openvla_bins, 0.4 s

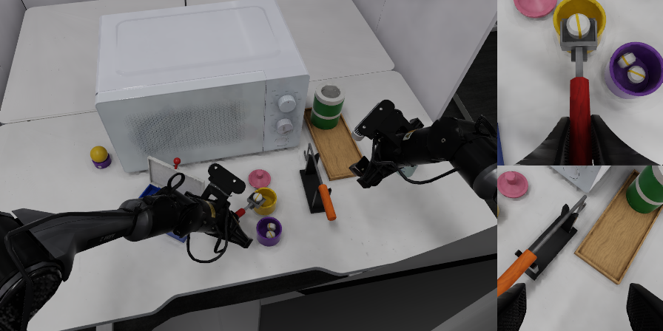R 234 -19 753, -27 8 96, 69 -68 25, 72. L -38 115 798, 34 21 92, 76 51 -40, 14. Camera 796, 0 -59 -80

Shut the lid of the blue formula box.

128 128 128 128 128 128 185 135 119 128 102 109 142 0
